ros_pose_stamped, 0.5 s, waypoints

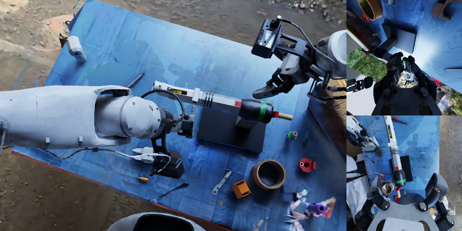R 551 -166 281, 11 57 -82, 97 -24 -4, 120. L 429 -20 165, 23 -52 -82, 6 85 -53, 11. Camera 232 -15 857, 30 5 -95, 17 -98 0
right_pose: {position: {x: 0.5507, y: -0.1664, z: 0.2810}, orientation: {x: -0.755, y: -0.581, z: -0.228, w: 0.200}}
right_gripper: {position: 0.1196}
left_pose: {position: {x: 0.4290, y: -0.0201, z: 0.1655}, orientation: {x: -0.002, y: 0.954, z: -0.275, w: 0.120}}
left_gripper: {position: 0.0112}

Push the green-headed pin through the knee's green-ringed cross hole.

right_pose: {position: {x: 0.5507, y: -0.1663, z: 0.2810}, orientation: {x: -0.755, y: -0.581, z: -0.228, w: 0.200}}
right_gripper: {position: 0.1202}
left_pose: {position: {x: 0.4352, y: -0.0208, z: 0.1636}, orientation: {x: -0.003, y: 0.954, z: -0.275, w: 0.116}}
left_gripper: {position: 0.0000}
